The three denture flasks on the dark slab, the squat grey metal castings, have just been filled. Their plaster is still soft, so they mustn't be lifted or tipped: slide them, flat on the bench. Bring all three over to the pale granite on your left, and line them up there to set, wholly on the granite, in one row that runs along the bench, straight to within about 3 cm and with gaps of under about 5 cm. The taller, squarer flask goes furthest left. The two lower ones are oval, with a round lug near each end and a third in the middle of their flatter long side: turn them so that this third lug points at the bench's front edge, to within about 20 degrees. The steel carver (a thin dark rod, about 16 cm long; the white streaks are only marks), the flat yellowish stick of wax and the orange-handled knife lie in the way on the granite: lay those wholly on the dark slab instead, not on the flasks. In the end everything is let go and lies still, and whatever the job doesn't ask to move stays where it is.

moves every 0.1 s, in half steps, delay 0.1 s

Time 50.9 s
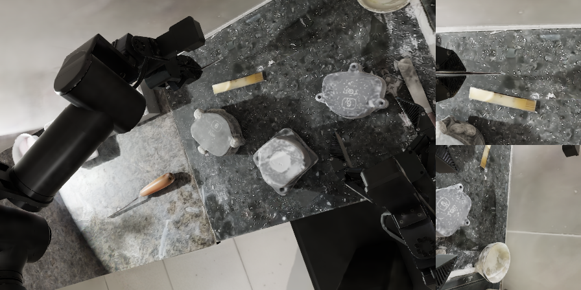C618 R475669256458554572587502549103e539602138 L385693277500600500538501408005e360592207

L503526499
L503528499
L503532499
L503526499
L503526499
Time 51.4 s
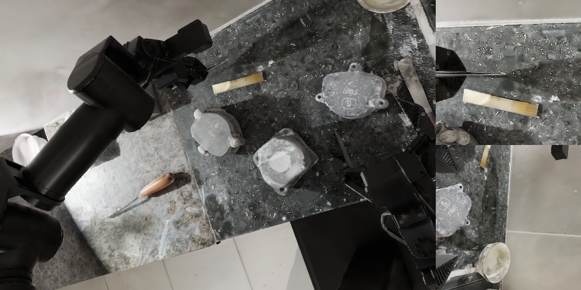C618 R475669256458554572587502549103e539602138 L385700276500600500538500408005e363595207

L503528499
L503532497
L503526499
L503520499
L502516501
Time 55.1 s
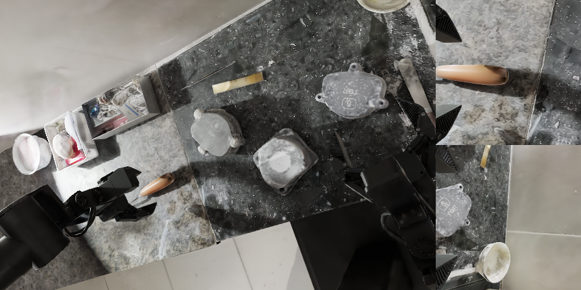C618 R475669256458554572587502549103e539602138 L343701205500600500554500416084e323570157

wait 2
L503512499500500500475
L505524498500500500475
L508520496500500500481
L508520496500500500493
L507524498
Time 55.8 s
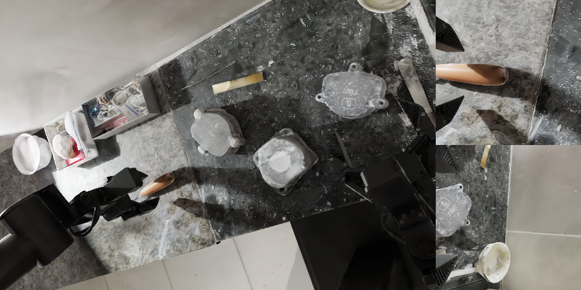C618 R475669256458554572587502549103e539602138 L343704204500600500554500416061e324572159

L507518498
L505508498498500499460
L504502501500500500460
L502502501500500500463
L502500501500500500481
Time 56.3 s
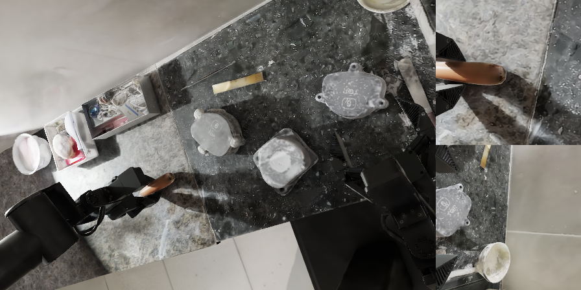C618 R475669256458554572587502549103e539602138 L344707204500600500555500416029e324573160

L502500501500500500488
L502500501500500500488
L503500499500500500488
L515474499501486498490
L530446500501470496490
L550424509503466497490
L564414510505468498490
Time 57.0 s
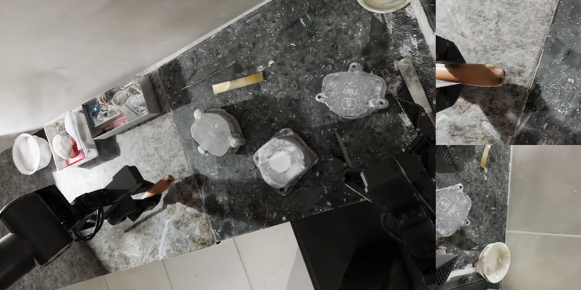C618 R475669256458554572587502549103e539602138 L350698202501600499569499428025e323571157

L573414511506468496490
L569416510506468496490
L567416509505468498490
L568416507505468498490
L567416509505468498490
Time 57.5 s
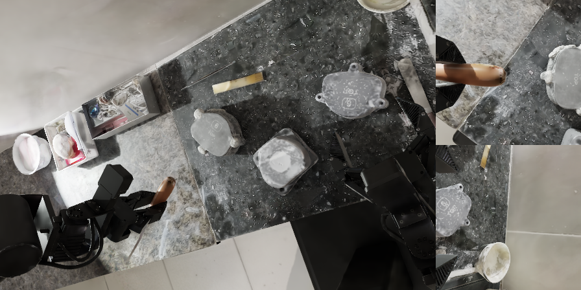C618 R475669256458554572587502549103e539602138 L369677202504600503588498452025e323568154

L568416507503466497490
L538452507503482497490
L508486507
L497498503
hold
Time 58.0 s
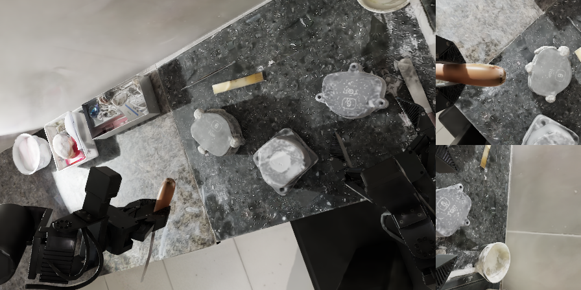C618 R475669256458554572587502549103e539602138 L378667203506600505594496465025e323567154

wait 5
L500502513500490500490
L500504523503482499490
L496508528501478498490
L498508516498484499490
L498510518500484500490
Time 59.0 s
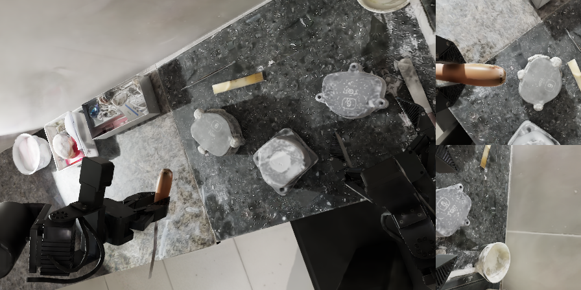C618 R475669256458554572587502549103e539602138 L378667209506600507597496478025e323567155

L501510522501480498490
L498510525501476498490
L498508516499484497490
L498510516499484497490
L500510523501480498490
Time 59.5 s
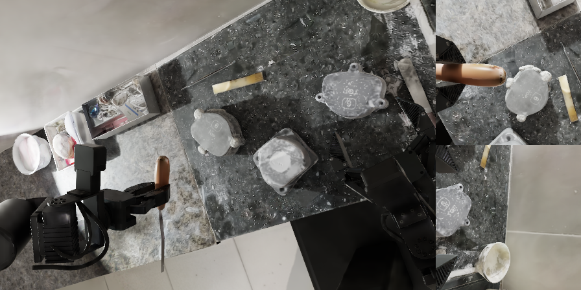C618 R475669256458554572587502549103e539602138 L378668215507599509600494495025e323568156

L499510525500478500490
L500508517498484499490
L500508517499484497490
L498510523501478498490
L497510527501478498490
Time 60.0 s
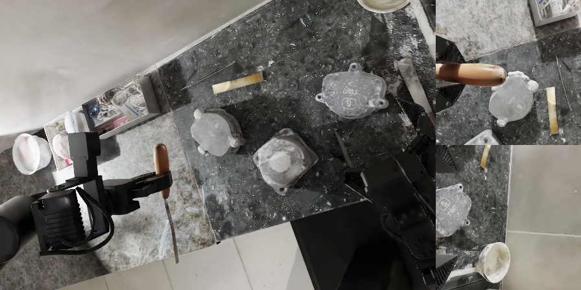C618 R475669256458554572587502549103e539602138 L378670221506599511599492513025e323569159

L500508517499484497490
L498508518500484500490
L498508523501480498490
L499510525501478498490
L499508521500484500490
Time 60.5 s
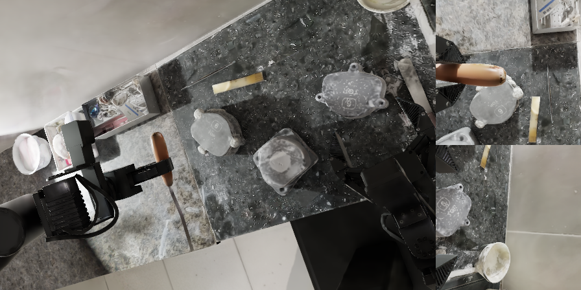C618 R475669256458554572587502549103e539602138 L377671227506599513595490528025e324570160

L502508518499484497490
L500508523501480498490
L497510527501478498490
L500508517499484497490
L500508519498484499490
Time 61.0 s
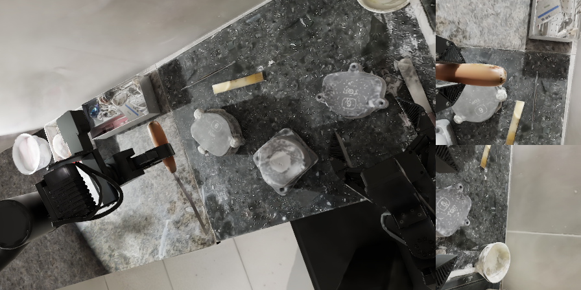C618 R475669256458554572587502549103e539602138 L377673233506599515588488545025e324572164

L500510523501480498490
L501510526501478498490
L500508517499484497490
L501508520501484498490
L499510525501478498490
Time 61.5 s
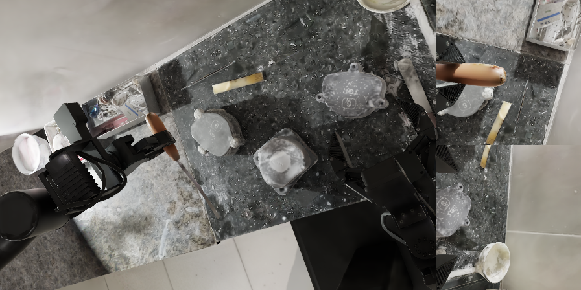C618 R475669256458554572587502549103e539602138 L377674240505598517579486560025e326574167

L502510524499478497490
L502508518498484499490
L501508520500484500490
L500510523501480498490
L502510524501480498490
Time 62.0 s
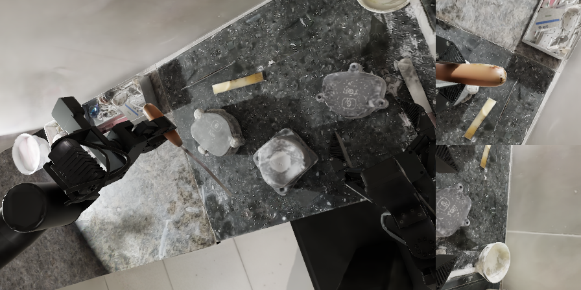C618 R475669256458554572587502549103e539602138 L377675245503598519568484572025e327577171

L502508518499484497490
L502508518499484497490
L498510525501480498490
L502510524501478498490
L504510518501484498490
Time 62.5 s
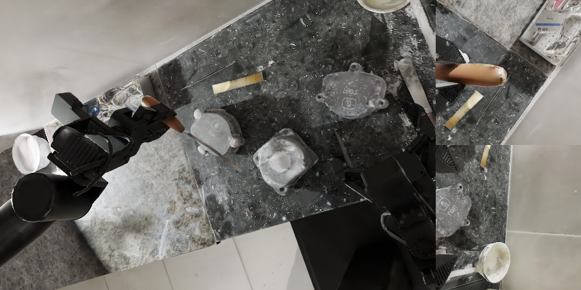C618 R475669256458554572587502549103e539602138 L376677252502598520554482582025e329579175

L504510518499484497490
L500510523499480497490
L503508529501478498490
L504508518501484498490
L505510517499484497490
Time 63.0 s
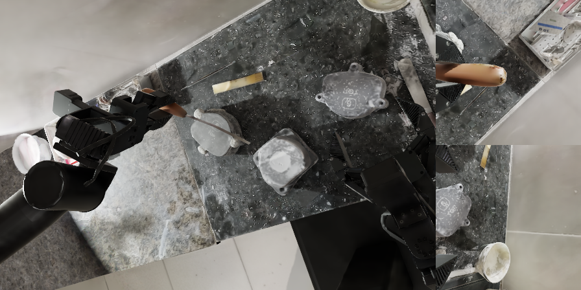C618 R475669256458554572587502549103e539602138 L376678258500598521539480590025e332583180

L502510524499480497490
L503508529501478496490
L504508518501484498490
L504510518501484498490e518528509
L505510523501480498490e521534512
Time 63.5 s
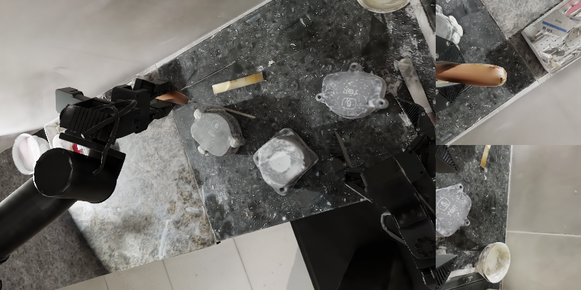C618 R475669256458554572587502549103e539602138 L376679265498597522522479595025e336587184

L505514523499478496490
L507514517499484497490
L503512520501484498490
L505512523501480498490
L504512525499478496490
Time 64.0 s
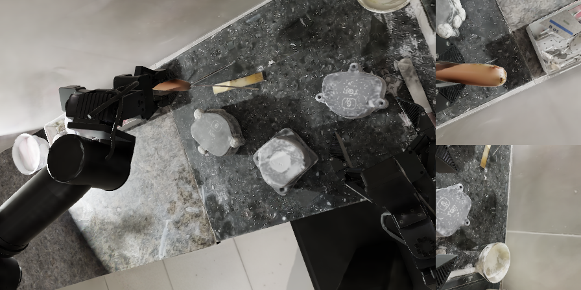C618 R475669256458554572587502549103e539602138 L375682271495597523503477597025e341593188

L505510521499484496490e526532509
L501512520501484498490e527534508
L505522517499480497490
L508522520499480497490
L507514522501482496490
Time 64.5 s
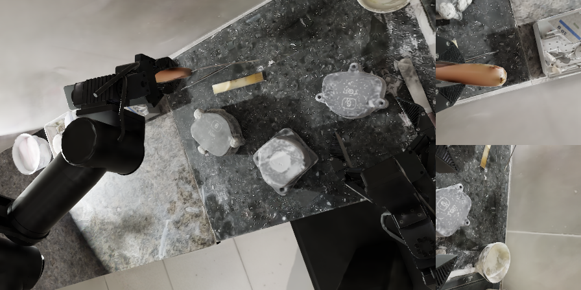C618 R475669256458554572587502549103e539602138 L375684276494597522488477597025e347598191

L506518519501484496490
L504522518499484497490
L505522517499484497490e538528512
L505518517501486498490e535528508
L506524508499486497490
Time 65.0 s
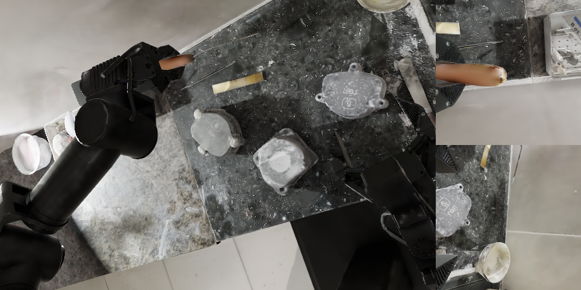C618 R475669256458554572587502549103e539602138 L375687282492597523474476593025e355602195

L505516504499492497490
L505514504499496497490
L503518503498496499490
L504520501
L504518499500496500490
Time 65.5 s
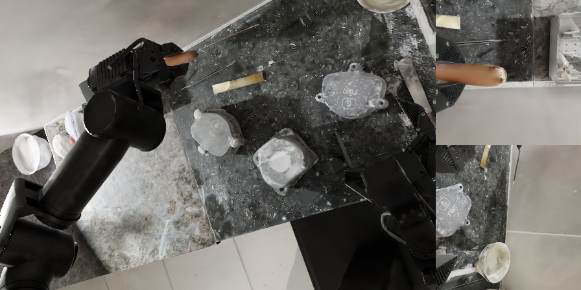C618 R475669256458554572587502549103e539602138 L376692284492597522468476592025e359605197

L503516499
L504516499
L503514499
L503512499499498497490
L503512499
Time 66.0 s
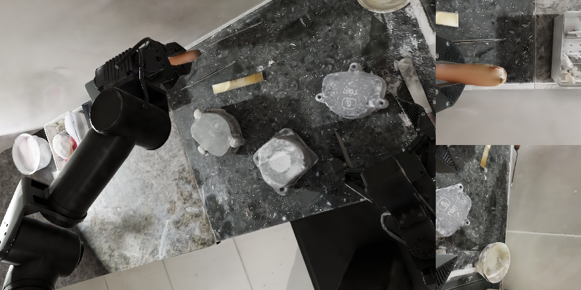C618 R475669256458554572587502549103e539602138 L376694285492597522466476591025e361606197

L502512501498496499490e515512499
L504514499e515514499
L508516496
L505514498
L502512501500498500490
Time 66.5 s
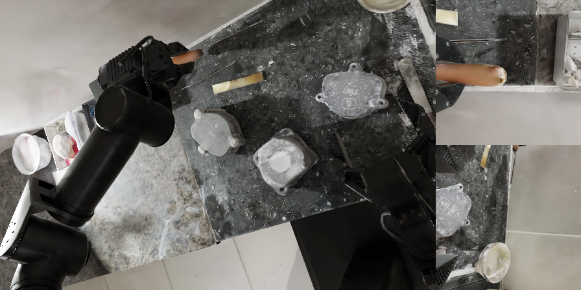C618 R475669256458554572587502549103e539602138 L376696285491597522465477591025e364608198

L504512499
L503514497
L503510499500498500490
L503506499
L505504498
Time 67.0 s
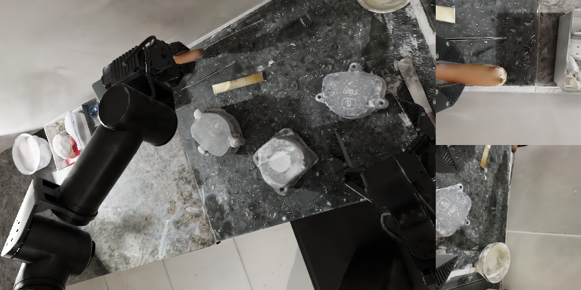C618 R475669256458554572587502549103e539602138 L375698286491597522464476590025e365609198

L501504496
L501504496
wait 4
L502512501
L500524500
L501530496
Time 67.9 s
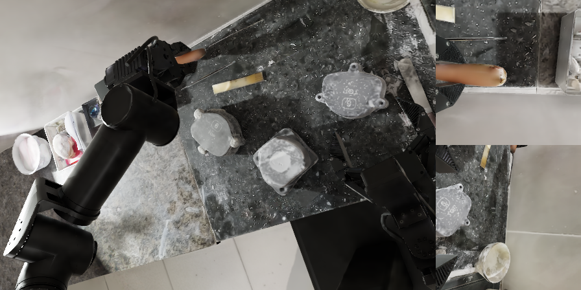C618 R475669256458554572587502549103e539602138 L376701286491597522464476590025e366609198

L501522496
L503516499
L502514501
L501508498499500497521
L501502498499500497521
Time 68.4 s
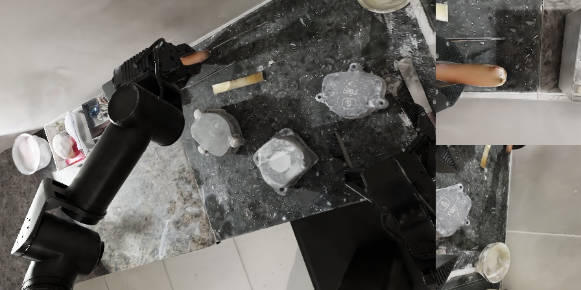C618 R475669256458554572587502549103e539602138 L376705285491597522463476590028e368610198

L498498499500500500517
L499496497500500500507
L497468486499514502500
L492444474498528506500
L480426455502534507500
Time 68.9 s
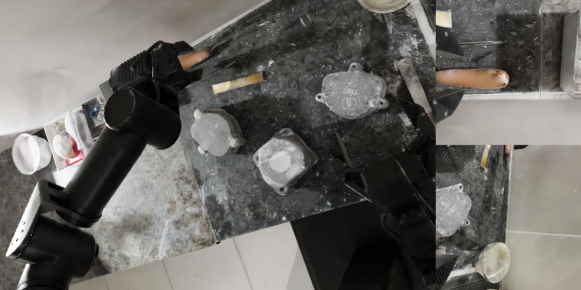C618 R475669256458554572587502549103e539602138 L376699283492597522473477593045e361608194

L476418436502536507500
L474418425500534506539
L474418429500534506539
L474418429500534506529
L473416427502532507511
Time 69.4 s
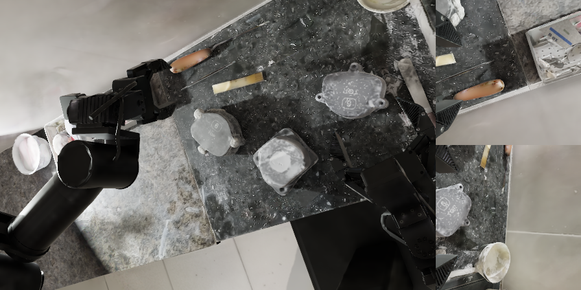C618 R475669256458554572587502549103e539602138 L373681267495597524502476597077e341599181

L473414427502532507500
L476416425500534506500
L481448459501518504500
L485480488
L497498497
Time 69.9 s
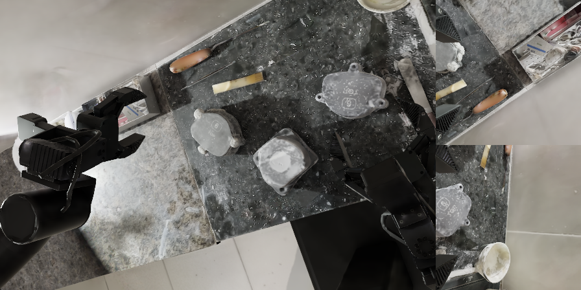C618 R475669256458554572587502549103e539602138 L369664253497597526525476594084e329586165

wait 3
Re502500501
R499504497497498501500e511500506
R499508496497496503500e522498514
R501512496495496502500e532496522
R502514494493496502500e540496529
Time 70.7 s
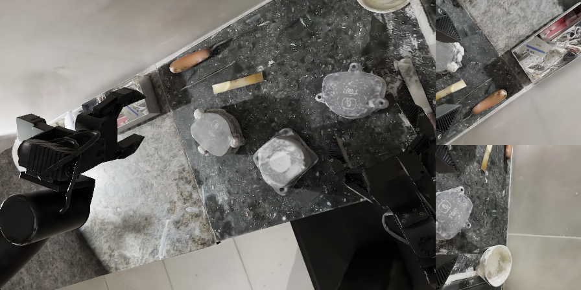C618 R475670255455555571586505551103e542601140 L369664252497597526525476594084e328586165

R501518492490492503500e548494538
R503522491489492502500e555490547
R509524493487492502500e561488556
R509526493485490501500e562484565
R515528495484490498500e563480573
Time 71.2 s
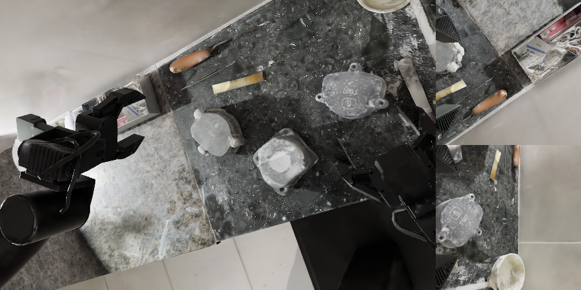C618 R475674253449560562583514554103e555599151 L369664252497597526525476594084e328586165

R518528496482490498500e561474584
R522528497480490495500e561470592
R527528501481492493500e554464598
R528526504480492491500e548460604
R531522507479492488500e539454610
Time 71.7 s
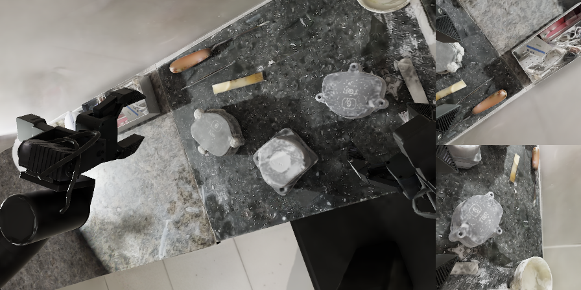C618 R479681251446571545579524556103e570591174 L369664252497597526525476594084e328586165

R534518512479492486500e529450614
R534516517480494484500e520446617
R534512518479496482500e509444618
R532506522481496481500e497442616
R531500526482496479500e486438612
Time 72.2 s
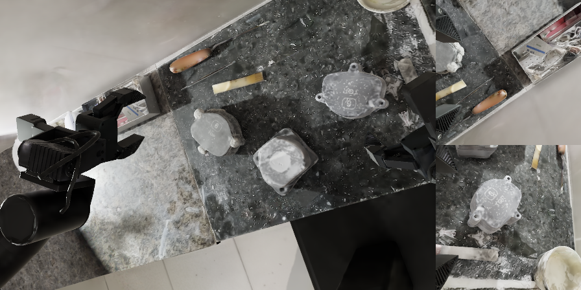C618 R487686253455585526580526553103e575578202 L369664252497597526525476594084e328586165

R529496525483496477500e476438608
R526492528485496476500e467438603
R520490528487498476500e459440596
R516490521487500478500e451442589
R515484524491500478500e449442577
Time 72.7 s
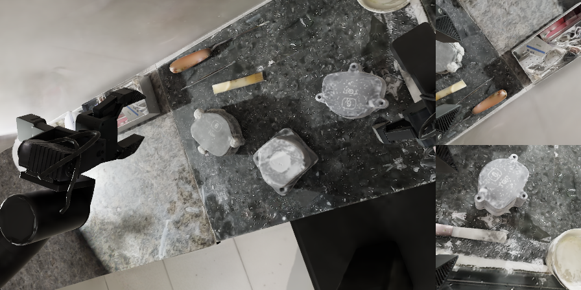C618 R493684258472596511585519550103e568563228 L369664252497597526525476594084e328586165

R511480527493500478500e445446570
R505480521492500480500e444452561
R503480520494500481500e443458552
R498480516494500481500e446462544
R497482514495500483500e450468538
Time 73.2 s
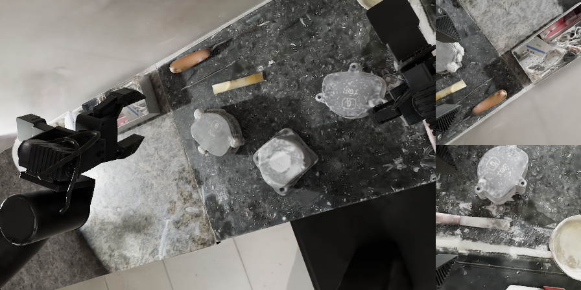C618 R495680262490599503588507547103e554550244 L369664252497597526525476594084e328586165

R496486511498498489500e458474528
R500488506497500490500e467478520
R500490506499500491500e476484515
R500494506e484492509
Re494496504
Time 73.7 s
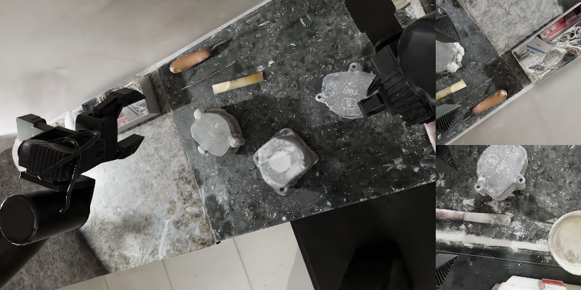C618 R494676263500600500588500547103e545545250 L369664252497597526525476594084e328586165

hold
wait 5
L505500504500504500500e501502503
L519502511502510501500e505504510
L537506522504520501500e510510520
L559510530506530502500e515514531
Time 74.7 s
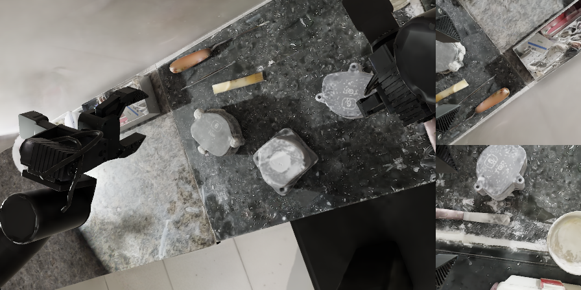C618 R494676264500600500588500547103e545544251 L371664254498596526531476592084e329587167

L576512536508538503500e518518538
L595516536508546503500e524520547
L607518532509552505500e529522551
L618520525509558505500e534522554
L626524515506564506500e539522558
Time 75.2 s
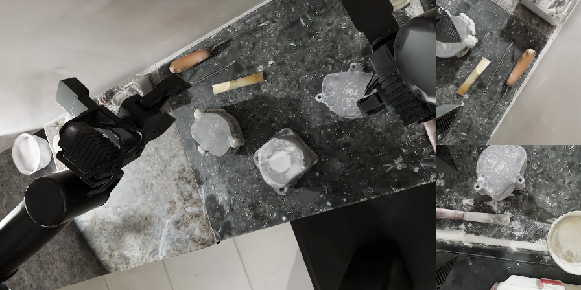C618 R494676264500600500588500547103e545544251 L394668261506595532566472570084e335591177

L626528505506566508500e544522560
L626530492506568508500e549520560
L618534478505568510500e551518559
L606536470504566512500e554514556
L596536464501566515500e557512554
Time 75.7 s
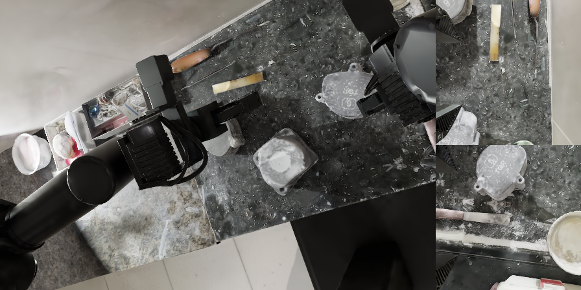C618 R494676264500600500588500547103e545544251 L427677258517594528597479511084e347596192

L580536461500564517500e558510551
L567534460501560515500e556508545
L550532461498554516500e550506537
L536528464498546516500e548504532
L527524471499540515500e541502527
